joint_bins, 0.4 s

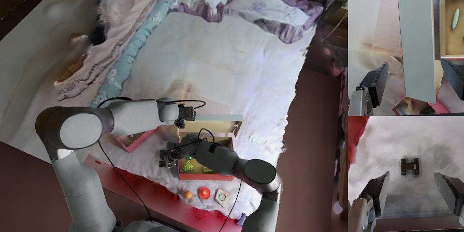R joints 24 89 -93 73 59 -22 -34, 388 193 92, -14 37 -92, 93 36 0, 58. L joints -80 -69 129 -104 -95 22 11, 567 156 345, 44 -9 -89, -86 -33 -39, 65. Camera 120 29 1289, 41 17 -90, 38 -93 0

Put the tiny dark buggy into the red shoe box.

118 129 134 119 111 129 120 145 128 128 128 128 128 128 128 162
